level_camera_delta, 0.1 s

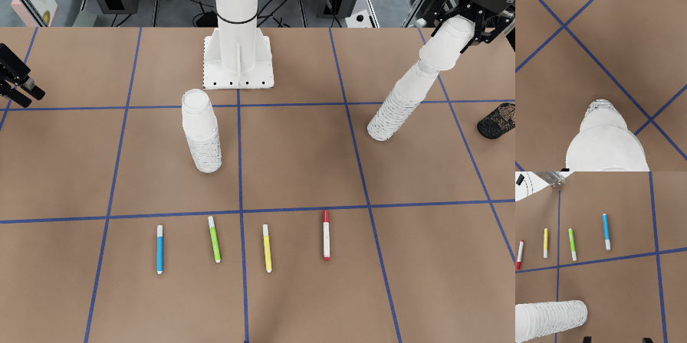R -441 476 371, 50 85 -19, -86 51 0, 50. L 465 445 542, 0 100 0, -74 0 67, 72. Camera 825, 4 91 41, 100 -5 0

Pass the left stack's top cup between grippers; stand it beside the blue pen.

R500500500500500500504 L498501499500500500501
